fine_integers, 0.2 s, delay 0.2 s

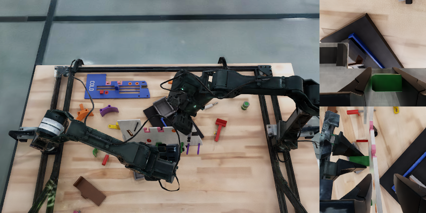R 32 -32 204, -20 53 -82, 89 -24 -38, 24. L -34 26 108, 52 -27 -81, 7 96 -28, 22. Camera -310 11 1041, 43 1 -90, 0 -100 -1
3164,-3205,20430,-20950,-14461,-1947,2444,-3371,2558,10753,-127,25620,-3923,2188

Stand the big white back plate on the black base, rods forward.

3162,-3214,20396,-20960,-14458,-1937,2403,-2482,2815,10600,114,25141,-3704,55
